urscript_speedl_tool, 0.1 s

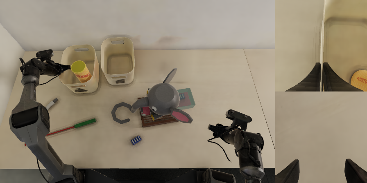R 352 754 156, 14 94 30, 92 -1 -40, 57. L -409 785 491, 7 88 48, 99 -13 8, 2. Camera 915, -1 91 42, 100 1 0

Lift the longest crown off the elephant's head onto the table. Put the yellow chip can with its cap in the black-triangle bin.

speedl(in_tool([0.000, 0.000, 0.000, 0.00, 0.00, 0.00]), a=5) # right
rq_move(104) # right
speedl(in_tool([0.011, -0.008, 0.005, -0.02, 0.00, 0.02]), a=5) # left
rq_move(255) # left
